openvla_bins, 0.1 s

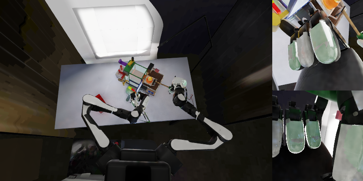R 268 -18 1074, -61 -4 80, -43 85 -29, 18, tips 45 99 72, 49 54 77, 24 79 11, 36 79 -5, 51 78 -21. L -12 44 1064, -52 -22 82, 82 -40 41, 14, tips 20 -96 66, 22 -53 69, 16 -78 7, 32 -76 -5, 50 -74 -17. Camera 1191, 1 -35 -94

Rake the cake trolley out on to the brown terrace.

131 129 127 128 128 128 0 128 128 128 128 128 128 128 128 128 128 128 128 128 128 128 128 128 128 128 128 128 0 128 128 128 128 128 128 128 128 128 128 128 128 128 128 128
